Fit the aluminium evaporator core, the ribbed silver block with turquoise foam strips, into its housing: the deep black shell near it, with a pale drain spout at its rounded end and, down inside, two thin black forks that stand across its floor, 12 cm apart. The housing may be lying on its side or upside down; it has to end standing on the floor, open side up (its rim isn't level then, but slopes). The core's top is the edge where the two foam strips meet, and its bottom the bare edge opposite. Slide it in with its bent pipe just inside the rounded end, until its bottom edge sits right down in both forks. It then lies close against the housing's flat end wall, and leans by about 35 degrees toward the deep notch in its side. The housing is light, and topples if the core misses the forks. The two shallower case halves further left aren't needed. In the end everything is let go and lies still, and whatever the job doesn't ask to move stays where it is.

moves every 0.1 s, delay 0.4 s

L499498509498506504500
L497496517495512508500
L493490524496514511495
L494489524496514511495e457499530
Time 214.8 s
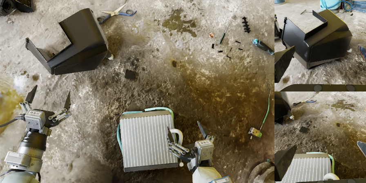C580 R554658248486559580598500517102e585580105 L451659276516527595599500483102e428602123

L495491523495514510493e458498533
L497491523495515510500
L497491523495515510495
L495492523495514510500
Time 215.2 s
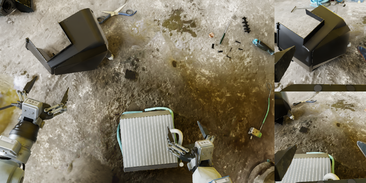C580 R554658248486559580598500517102e585580105 L450658283529538588593511465098e416602131

L495493523496514510500
L495494523495515511500
L494495523495514511495
L494493524495514510495
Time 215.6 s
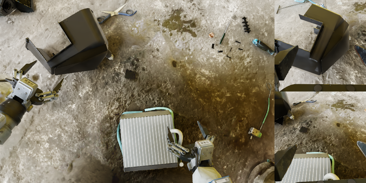C580 R554658248486559580598500517102e585580105 L449656292541550577581519445092e402600146

L495495522494514510494
L493494524495514511500
L494494523495514511495
L493495523495514510500
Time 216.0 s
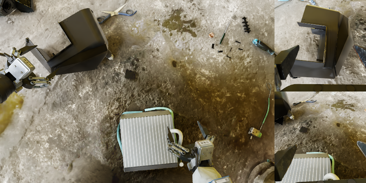C580 R554658248486559580598500517102e585580105 L448654300548562562564525427088e392596165

L493495521495514510495
L492496519495513511500
L493496516494514511495
L495496514494514510500
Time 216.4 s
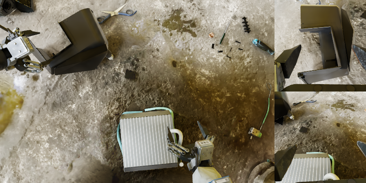C580 R554658248486559580598500517102e585580105 L447652308549573547542527413083e388591184

L495496512495513510495
L495498508495514510500
L496499505494514510500
L495499503494514510500
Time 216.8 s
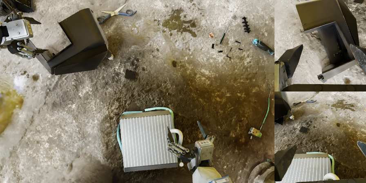C580 R554658248486559580598500517102e585580105 L445651314545584530519524405078e389585202

L495499501494514510495e506478530
L495500500494513510495e506476529
L494500500494514511494
L494501499494514510500
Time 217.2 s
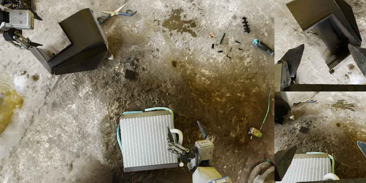C580 R554658248486559580598500517102e585580105 L443650315536592514495517402075e393579216

L495500499495514510495
L494500499495514510500e512476525
L496499499494514510495e513473526
L491500500494514512500
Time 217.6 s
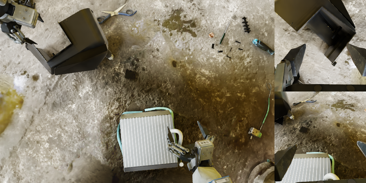C580 R554658248486559580598500517102e585580105 L441650314524597500473507404069e397571227

L493500499494514511500
L492500499494514511500
L490499499494514512495
L491499499494514512495
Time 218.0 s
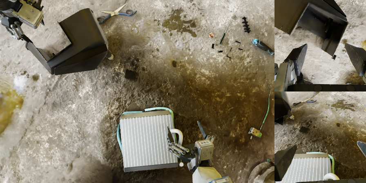C580 R554658248486559580598500517102e585580105 L440651313509599489454494412064e403563237

L490499499495514512494
L489499499495514512500
L491506498496509507500
L492510498499504504500
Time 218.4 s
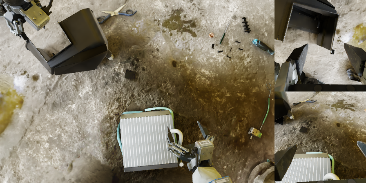C580 R554658248486559580598500517102e585580105 L438651312491598480438479424060e412553246

L492512497e505493503
L496511496e507490505
L493506499499501503500
L495506499
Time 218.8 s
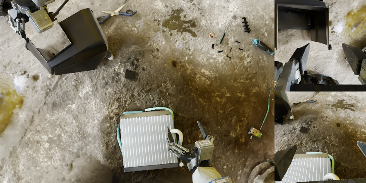C580 R554658248486559580598500517102e585580105 L435652312478595478431469434057e419548251

L498507498
L497508497500501500500e504495502
L497506498e505492503
L496501500
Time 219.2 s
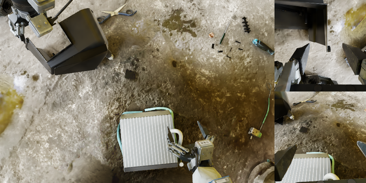C580 R554658248486559580598500517102e585580105 L434656311477595478431468435057e421546251

hold
hold
hold
hold
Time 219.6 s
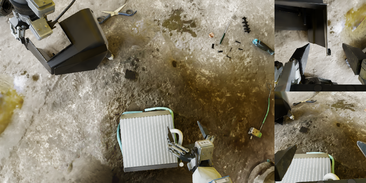C580 R554658248486559580598500517102e585580105 L433658310476595478431468435057e422545252

L496511497501500500482
L493521493501499501481
L492518490500499501487
L494516493
L494515496e504502501
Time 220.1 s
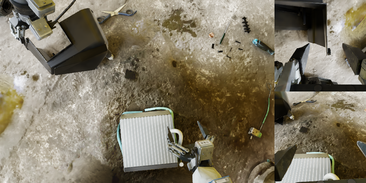C580 R554658248486559580598500517102e585580105 L434659311477595479430469435052e422546252

L494517494e506503501
L495509497
L497507498
L498508497
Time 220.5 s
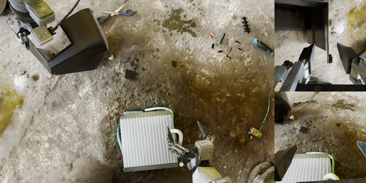C580 R554658248486559580598500517102e585580105 L432667308477595479431469434039e421548251

L497509496
L497509497
L497508498
L498508498
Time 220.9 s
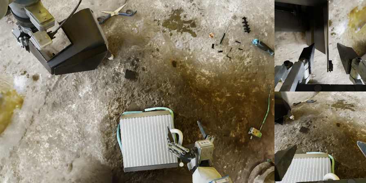C580 R554658248486559580598500517102e585580105 L430670307476595479431469434039e422549252

L498507498
L499505498500500500461e504499502
L499502499500500500461e504498502
L497499500500501501473
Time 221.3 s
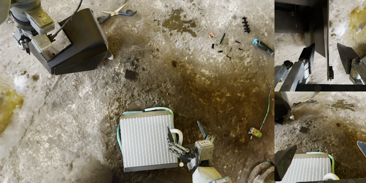C580 R554658248486559580598500517102e585580105 L429673307477595479431469434039e423550251

L499500500500501501492
hold
hold
hold
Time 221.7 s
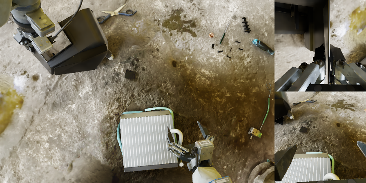C580 R554658248486559580598500517102e585580105 L429674306476595479431468435003e424550252

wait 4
R494499504497502502500 L500485500
R489497508495504504500 L500470500
R486493512496504505500 L500466502
R485493513495504506493e497517513 L502474503505505501497
R482492515494505507493e498521518 L504481501509510503497
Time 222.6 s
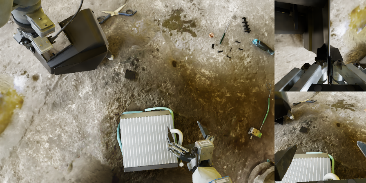C580 R553659247486561578599502516102e584582106 L429673306475595479431467435003e422548252

R480490517494505507491 L505485498510513504497
R479491517493506507495 L506488497511514504497
R480491517493506507494e486527525 L505489497511514504497
R480490518494506507495e517524537 L505489496510513504497
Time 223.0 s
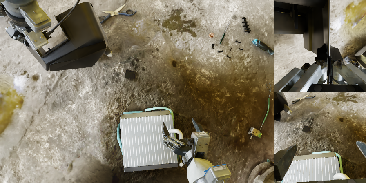C580 R548658252486567573599511508097e580589110 L428662307471595488428470437003e416538251

R480491518493505506494 L505489497511513504497
R479491517493504506500 L505490497511513504497
R479490518494504506494 L504490496511513504497
R480492517494505506495e508518544 L504490497511513504497
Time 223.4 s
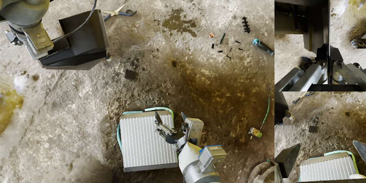C580 R540655258486573567597522496089e577599121 L429657308464593510419474447003e410529248

R481493517493505506494e500518542 L504490497510513504497
R481493517493505506500 L504490497511513505497
R481492518493505507494 L503490497511512505497
R481493516493506507495e484514535 L503491496510512504497
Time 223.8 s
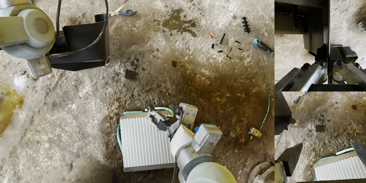C580 R532653263483579559594531485083e583607138 L431653308462586534412477459003e407524246

R483494517493506506494 L503490497511513504497
R481494516493506507500 L502490497511512505497
R482494517493506507494e489507538 L501491496511512505497
R483494517492506506495e499504542 L502490498511513505497
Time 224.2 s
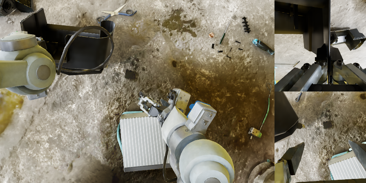C580 R525651269480584551589537473076e578614152 L432648309465576555407476473003e406521245

R484494517493505505493 L501490497511512505497e492509496
R481494517493506506500 L501491498511512506497e487514494
R482495516492507507494e497499537 L500494496510511505497
R483494517492506507500e525491548 L500493496510511504497
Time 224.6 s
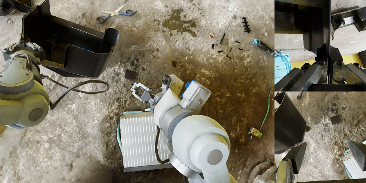C580 R518649275475587543582542461070e572617166 L434644309473562573404474487003e406521245

R488495516493505505494 L500492497510510504497e487514493
R489496513495504503500 L499494498508509504497e481518488
R489498509495503503500e513491528 L497497498507506503497
R495499506497501501500e517490521 L498497500504503502497
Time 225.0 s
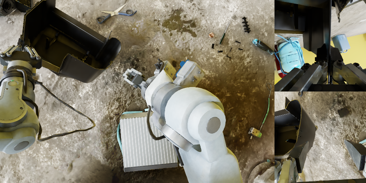C580 R509646281469588535573546449063e571617181 L435639309484547587405468499003e403525244

R497499506499501501500 L498498500503502501497e482512487
R494499505498502502500 L500495501504504501497e476515482
R493499504497502502500e512491517 L496496501504502501497
R495498505497502502500e518488520 L498496502504503501497
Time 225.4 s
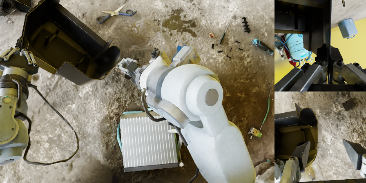C580 R505645285466589530568545443059e578613193 L436637308491538592407463506003e399529241

R498498507498502501500 L500495502504503501497e483512485
R494498505498502502500 L498497500504503502497e479515480
R496499503e513489514 L497498500503501500497
R499500502e516489512 L498498502
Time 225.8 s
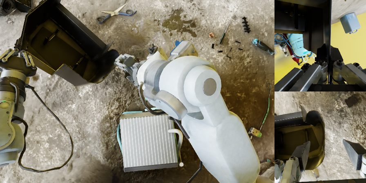C580 R503644286464589528565545439059e581611198 L437636308497532595408461510003e393533237

R503501502 L499497503e494503494
L499497502e494503494
L499497502
L499498502
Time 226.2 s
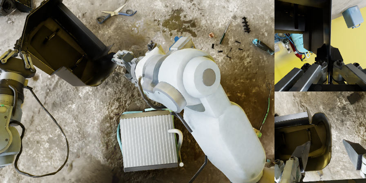C580 R502644288463589527563546437059e585608202 L436636308499529596409459512003e389536233

L499498502
L499498501
hold
hold
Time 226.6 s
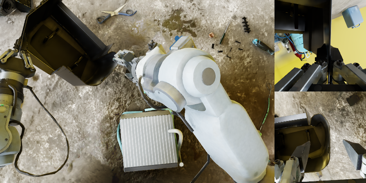C580 R502644288463589527563545437059e586607203 L436635308499529596409460511003e388537232

hold
hold
hold
R494513498499500500480
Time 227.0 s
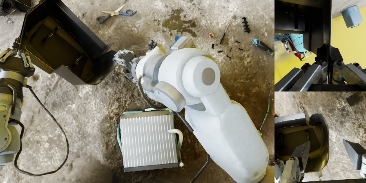C580 R502644288463589527563545437059e586608203 L436635308499529596409460511003e388537232

R487527496498500500480
R487529492497500500487e503498503
R489527496498500500495e506495507
R493524504
R495516502
R494514501
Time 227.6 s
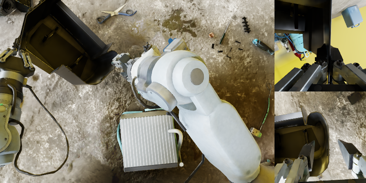C580 R497651286462589525562545436040e585608203 L436635308499529596409460511003e388537232

R493514503e501496508
R494515502e503495509
R499509503
R498507501
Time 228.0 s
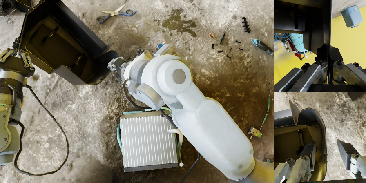C580 R495658288463589526562545436038e586607205 L436635308499529596409460511003e388537232

R496507502
R496508502
R497507501e502496506
R497506501e503495507
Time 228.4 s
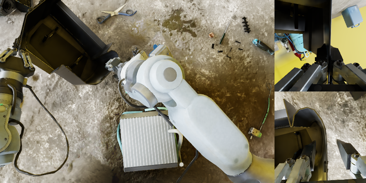C580 R494663289463589526563544436038e586606206 L436635308499529596409460511003e388537232

R498507502
R498506501
R498503500500500500461
R498500500500500500461
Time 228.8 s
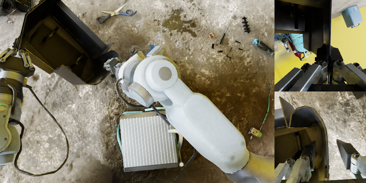C580 R492666290463589526563544436038e585606207 L436635308499529596409460511003e388537232

R499500500500500500474
R499500500500500500493
hold
hold
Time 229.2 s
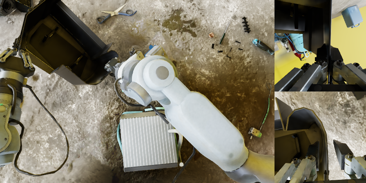C580 R492667290463589526563544436006e585605208 L436635308499529596409460511003e388537232

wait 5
L501500500500500500538
L501500500500500500538
L500502499499500501530
R498496501 L498503499499500501511
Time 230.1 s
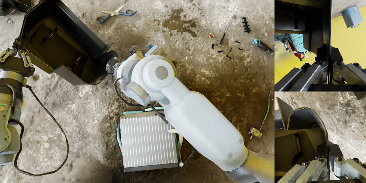C580 R491667290463589526563544436004e585605208 L436635308499529596409460511003e388537232

R498496501 L499502499
R499497501 L499502499
L499502499
hold
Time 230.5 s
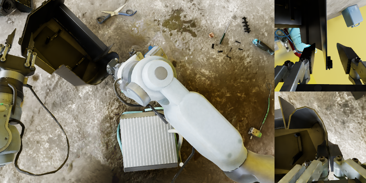C580 R492668290464590525563544436003e585605208 L437634309499528596409460511039e388537232

L500496486
L500492471
L500491464e475508469
L500488465500502503500e470508462
L499485466500503505500
